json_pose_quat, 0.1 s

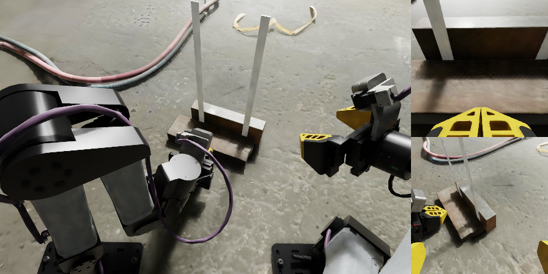R 179 -202 212, 72 55 -42, 57 -82 -8, 93. L 245 9 33, 87 -36 -33, -37 -93 1, 0. Camera -80 -11 562, 57 3 -82, 1 -100 -2
{"right": {"position": [0.179, -0.202, 0.212], "rotation": [0.194, -0.810, -0.234, -0.502], "gripper": 0.093}, "left": {"position": [0.245, 0.009, 0.033], "rotation": [0.113, 0.802, -0.153, 0.566], "gripper": 0.000}}

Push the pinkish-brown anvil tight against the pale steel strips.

{"right": {"rotation": [0.194, -0.809, -0.235, -0.503]}, "left": {"position": [0.232, 0.018, 0.042], "rotation": [0.112, 0.808, -0.155, 0.557], "gripper": 0.013}}
